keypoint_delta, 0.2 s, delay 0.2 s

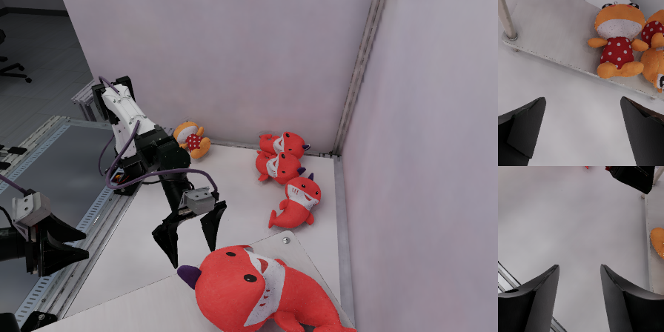R -342 534 324, 80 38 46, 50 0 -87, 50. L -117 582 333, 42 45 -79, -74 -33 -58, 90. Camera 807, 0 69 72, 100 0 0

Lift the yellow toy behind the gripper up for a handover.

R500500500498500504502500496 L501475622568559539437592611
